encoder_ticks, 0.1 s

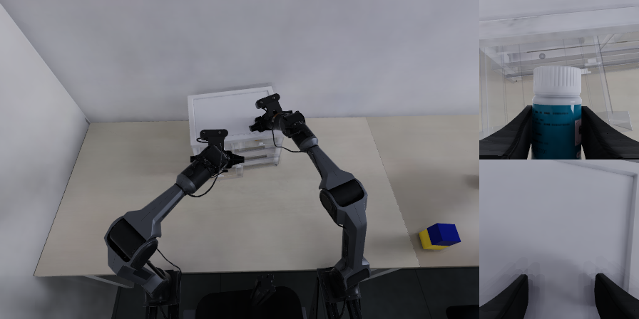R joints 16 117 -109 2 40 -1, 528 -69 243, 66 29 -70, 40 -92 0, 51. L joints -45 94 -85 23 64 -45, 348 93 263, 52 1 -85, -2 -100 -2, 35. Camera -113 30 1018, 52 -1 -85, -2 -100 -1
2227,3382,813,2065,2503,2033,51,1540,3118,1080,2306,2772,1532,35

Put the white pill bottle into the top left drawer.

2229,3387,817,2065,2511,2036,52,1559,3152,1033,2322,2791,1501,0
